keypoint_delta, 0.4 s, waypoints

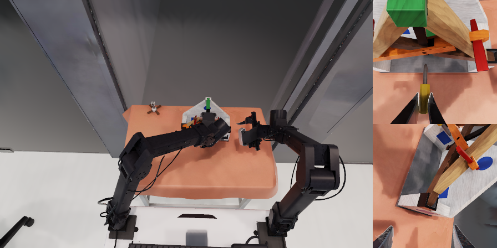R 251 859 553, -65 62 45, -16 -69 71, 60. L 92 854 527, 5 79 61, 100 0 -9, 10. Camera 991, 0 82 57, 100 0 0

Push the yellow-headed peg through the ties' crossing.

R500500500500503497499497503 L499498502490496505510496503
